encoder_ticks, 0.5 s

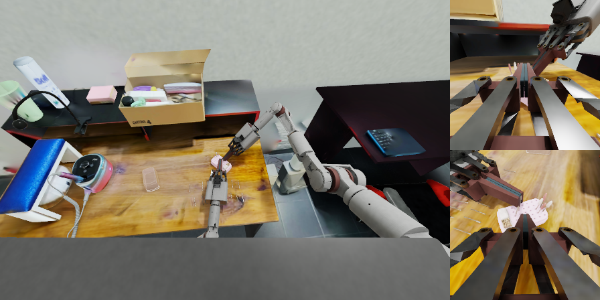R joints 148 -98 -84 -21 33 96 -113, 584 -13 43, -31 63 -71, 90 44 0, 0. L joints -78 -99 146 -68 116 58 -113, 550 13 57, 100 -8 -5, -8 -100 1, 1. Torso joints 634. Base. Head 0 55. Camera 114 -3 774, 58 -1 -82, 0 -100 1
3734,936,1089,1808,2419,3146,766,0,1160,918,3709,1276,3371,2703,763,1,634,0,0,2048,2048,2673

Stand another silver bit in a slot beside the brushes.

3730,935,1084,1802,2416,3147,766,0,1157,917,3709,1287,3375,2708,753,0,634,0,0,2048,2048,2671
